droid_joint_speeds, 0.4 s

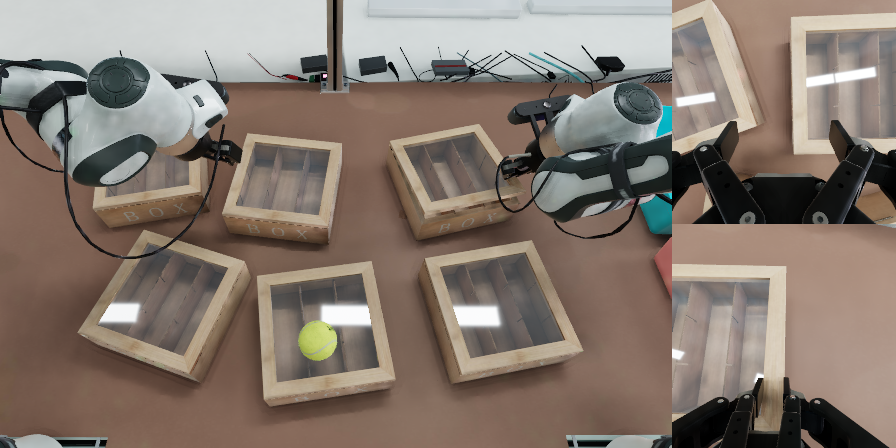R joints 11 14 2 -138 -1 175 0, 579 -388 120, 38 10 -92, 24 -97 -1, 24. L joints -21 8 -5 -131 28 160 -42, 555 248 200, 41 -4 -91, -16 -99 -3, 88. Camera -4 1 881, 51 0 -86, 0 -100 0

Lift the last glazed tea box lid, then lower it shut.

[0.01, 0.05, -0.01, 0.00, 0.00, 0.05, -0.01, 1.00, 0.00, 0.00, 0.00, 0.00, 0.00, 0.00, 0.00, 0.00]
